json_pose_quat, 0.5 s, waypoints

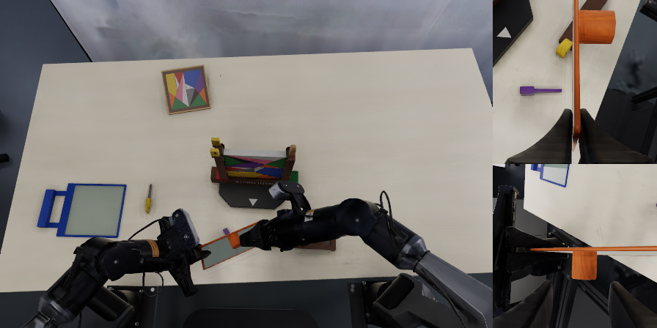R 121 -4 221, -4 78 -63, 13 -62 -77, 39. L 104 101 171, 13 -62 -77, -90 -41 17, 3. Camera 7 6 907, 37 0 -93, -3 -100 -1
{"right": {"position": [0.121, -0.004, 0.221], "rotation": [0.431, -0.899, -0.070, -0.010], "gripper": 0.039}, "left": {"position": [0.104, 0.101, 0.171], "rotation": [0.244, 0.806, -0.487, 0.231], "gripper": 0.003}}

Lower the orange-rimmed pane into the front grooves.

{"right": {"position": [0.120, 0.023, 0.197], "rotation": [0.440, -0.896, -0.067, -0.004], "gripper": 0.040}, "left": {"position": [0.103, 0.100, 0.173], "rotation": [0.249, 0.806, -0.485, 0.231], "gripper": 0.000}}
